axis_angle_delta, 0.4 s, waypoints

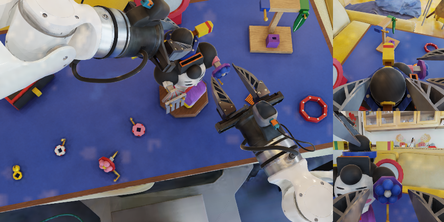R 367 -138 370, 94 33 -1, 33 -94 0, 49. L 435 -51 440, 26 -73 -64, -94 -34 1, 45. Camera 78 31 1036, 34 -5 -94, -15 -99 0

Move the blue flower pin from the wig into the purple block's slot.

right position: 1.3 0.5 0.0; rotation: -0.40 -0.64 0.65 0.1; gripper: 5.0
left position: 0.0 0.0 0.0; rotation: 0.96 0.09 0.27 0.1; gripper: 0.0
